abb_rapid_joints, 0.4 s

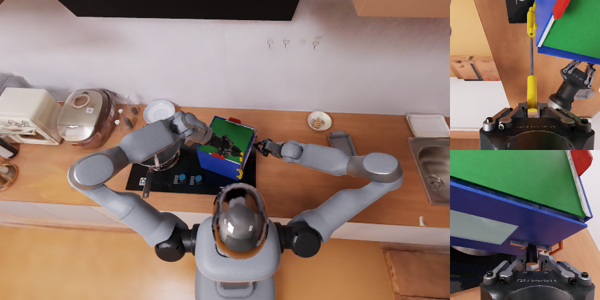R joints -122 -39 65 116 70 -17 1, 529 -135 125, 57 43 -71, 82 -38 43, 18. L joints 96 52 -63 -110 80 -7 -49, 362 -33 333, -10 -75 -65, 99 -12 -1, 15. Camera -138 24 1257, 49 1 -87, -2 -100 -2
T_ROB_R: MoveAbsJ [-122.2,-39.0,65.4,115.8,69.5,-17.3,1.5], vmax, fine, tool0;
T_ROB_R: g_MoveTo 18.2;
T_ROB_L: MoveAbsJ [96.2,52.1,-62.7,-110.2,80.3,-6.5,-49.3], vmax, fine, tool0;
T_ROB_L: g_MoveTo 15.0;

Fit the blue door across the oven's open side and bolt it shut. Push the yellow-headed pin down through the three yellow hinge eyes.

T_ROB_R: MoveAbsJ [-121.4,-42.2,66.6,115.0,71.7,-20.7,1.1], vmax, fine, tool0;
T_ROB_R: g_MoveTo 0.0;
T_ROB_L: g_MoveTo 0.0;
